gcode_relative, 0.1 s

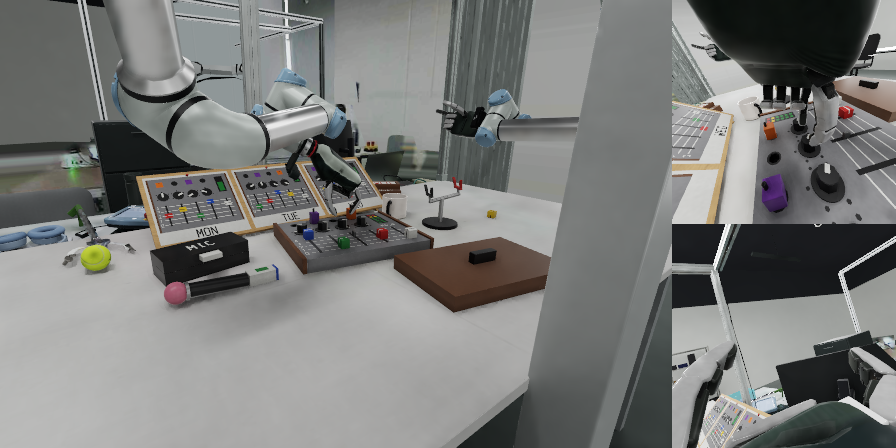R 771 -800 395, 59 71 37, 80 -53 -27, 94, tips 37 78 213, 34 190 206, 11 102 144, -14 105 142, -31 108 141. L 512 -68 90, 0 0 -100, -20 -98 0, 44, tips -31 94 213, -33 150 214, -14 98 148, 10 103 143, 26 109 141. Camera -361 557 398, 78 -54 -31, -57 -82 0

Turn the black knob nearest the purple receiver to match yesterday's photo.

T2 G91 G1 X4.7 Y19.8 Z4.0 A0.0 B0.1 C4.6 S51.5
